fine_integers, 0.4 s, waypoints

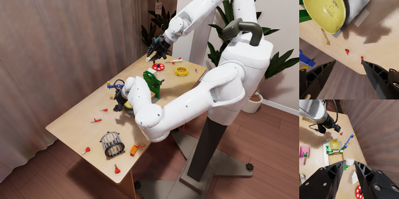R 470 -13 320, 56 31 -77, 82 -38 44, 25. L 551 258 109, 63 12 -76, -55 77 -33, 74. Camera -54 745 856, 41 -59 -69, -82 -57 0
46990,-1315,31972,23198,17054,10280,2477,55118,25838,10944,-8702,22859,-1515,7448

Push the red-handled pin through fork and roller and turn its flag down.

46990,-1315,31972,23191,17058,10275,0,57032,29461,7617,-10121,22669,1730,7538
